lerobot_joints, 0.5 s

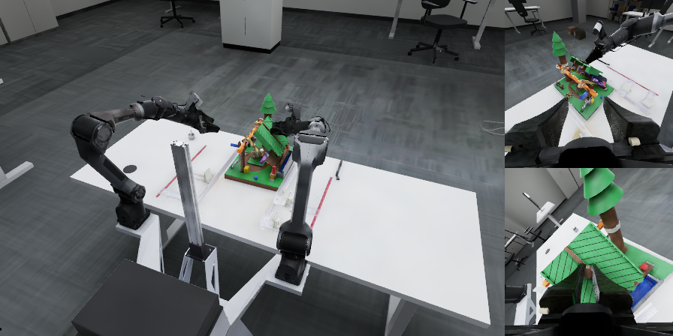R joints 7 127 -98 72 59 -68, 498 -55 191, 23 83 -51, 71 -50 -50, 15. L joints -6 68 -48 -62 37 72, 322 132 278, 63 -58 -52, -68 -73 0, 60. Camera -614 -423 926, 72 31 -62, 38 -92 -1
{"right_j1.pos": 7.4, "right_j2.pos": 127.4, "right_j3.pos": -98.1, "right_j4.pos": 71.7, "right_j5.pos": 58.5, "right_j6.pos": -67.8, "right_grip.pos": 15, "left_j1.pos": -6.3, "left_j2.pos": 67.9, "left_j3.pos": -48.1, "left_j4.pos": -61.9, "left_j5.pos": 36.9, "left_j6.pos": 71.7, "left_grip.pos": 60}

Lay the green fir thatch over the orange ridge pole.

{"right_j1.pos": 8.9, "right_j2.pos": 127.6, "right_j3.pos": -97.8, "right_j4.pos": 73.9, "right_j5.pos": 57.5, "right_j6.pos": -69.7, "right_grip.pos": 0, "left_j1.pos": -6.3, "left_j2.pos": 67.9, "left_j3.pos": -48.1, "left_j4.pos": -61.9, "left_j5.pos": 36.9, "left_j6.pos": 71.7, "left_grip.pos": 60}
